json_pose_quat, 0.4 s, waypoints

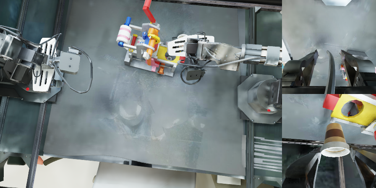R 160 -105 166, 49 9 -87, -21 98 -2, 50. L -31 281 247, 1 -23 -97, 100 1 1, 47. Camera -196 22 919, 19 1 -98, 9 -100 1
{"right": {"position": [0.160, -0.105, 0.166], "rotation": [0.256, -0.106, 0.961, 0.020], "gripper": 0.050}, "left": {"position": [-0.031, 0.281, 0.247], "rotation": [0.083, 0.698, 0.707, -0.078], "gripper": 0.047}}

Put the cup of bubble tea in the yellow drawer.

{"right": {"position": [0.143, -0.084, 0.164], "rotation": [0.255, -0.152, 0.954, 0.039], "gripper": 0.009}, "left": {"rotation": [0.082, 0.698, 0.707, -0.077], "gripper": 0.048}}
